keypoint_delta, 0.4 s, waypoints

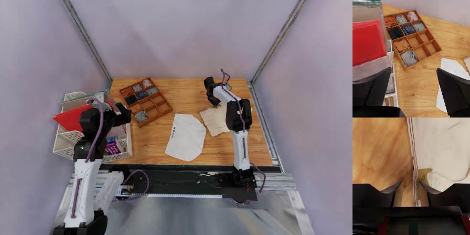R 272 840 626, 49 79 37, 54 5 -84, 32. L -277 579 374, 5 35 93, 97 -23 4, 87. Camera 860, -1 86 51, 100 1 0

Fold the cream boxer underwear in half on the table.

R501504498511508468476504523 L500500500
